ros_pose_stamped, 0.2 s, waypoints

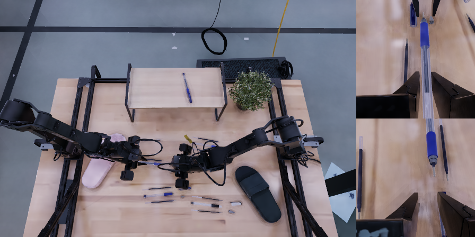R -67 39 29, 8 70 -71, 99 -11 1, 18. L -50 151 47, -7 -68 -73, -99 11 -1, 9. Camera -300 20 1051, 41 -1 -91, 0 -100 1
right_pose: {position: {x: -0.0671, y: 0.0387, z: 0.0289}, orientation: {x: -0.687, y: -0.619, z: -0.285, w: 0.251}}
right_gripper: {position: 0.0179}
left_pose: {position: {x: -0.0496, y: 0.1509, z: 0.0474}, orientation: {x: 0.620, y: -0.693, z: 0.249, w: 0.271}}
left_gripper: {position: 0.0093}

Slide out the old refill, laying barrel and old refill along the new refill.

right_pose: {position: {x: -0.0655, y: 0.0417, z: 0.0329}, orientation: {x: -0.685, y: -0.620, z: -0.287, w: 0.253}}
right_gripper: {position: 0.0186}
left_pose: {position: {x: -0.0495, y: 0.1511, z: 0.0472}, orientation: {x: 0.621, y: -0.693, z: 0.249, w: 0.271}}
left_gripper: {position: 0.0000}
